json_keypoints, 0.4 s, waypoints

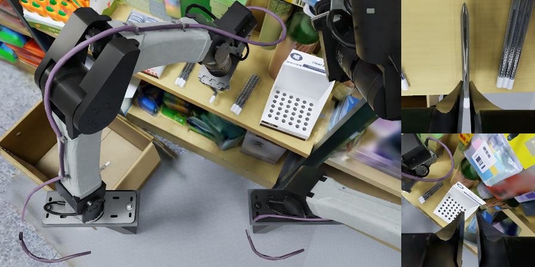R 177 -204 812, 90 0 -43, 17 -92 36, 15. L 297 -63 486, 32 -21 -92, -48 -88 3, 7. Camera -116 -5 1154, 39 -2 -92, -1 -100 1
{"right": {"points": [68.5, -204.0, 863.9, 173.9, -188.1, 806.1, 179.8, -220.3, 818.6]}, "left": {"points": [258.2, -37.5, 596.4, 290.7, -74.4, 486.1, 303.6, -50.6, 485.3]}}

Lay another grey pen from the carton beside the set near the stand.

{"right": {"points": [68.4, -204.0, 864.2, 173.8, -188.3, 806.4, 179.6, -220.1, 818.7]}, "left": {"points": [266.7, -38.9, 601.4, 305.0, -73.1, 492.5, 314.3, -55.4, 492.1]}}
